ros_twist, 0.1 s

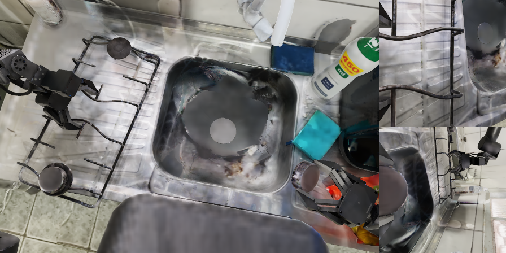R 240 -216 254, 41 87 -27, 91 -42 0, 65. L 317 314 169, -11 -51 -85, -99 15 3, 87. Camera 154 22 881, 23 4 -97, 18 -98 0

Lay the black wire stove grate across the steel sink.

right_twist: {linear: {x: 0.000, y: 0.000, z: 0.000}, angular: {x: 0.00, y: 0.00, z: 0.00}}
right_gripper: {position: 0.054}
left_twist: {linear: {x: 0.033, y: -0.183, z: 0.006}, angular: {x: -0.01, y: -0.05, z: 0.08}}
left_gripper: {position: 0.046}
